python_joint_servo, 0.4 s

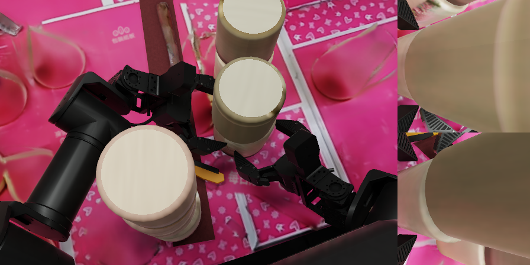R joints 35 -32 15 -128 -24 24 -15, 344 -165 59, 77 24 -59, 29 -96 -1, 107. L joints -47 11 -63 -53 10 -5 -69, 387 -127 82, -32 -74 -59, -92 40 -1, 108. Camera 149 36 870, 29 -11 -95, -36 -93 0
right.servo_j([0.619, -0.564, 0.264, -2.242, -0.421, 0.412, -0.268])
right.gripper.move(0.107)
left.servo_j([-0.821, 0.197, -1.106, -0.930, 0.171, -0.079, -1.204])
left.gripper.move(0.108)

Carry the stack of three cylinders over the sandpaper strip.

right.servo_j([0.708, -0.592, 0.244, -2.269, -0.410, 0.353, -0.272])
right.gripper.move(0.108)
left.servo_j([-0.832, 0.224, -1.094, -0.907, 0.182, -0.115, -1.234])
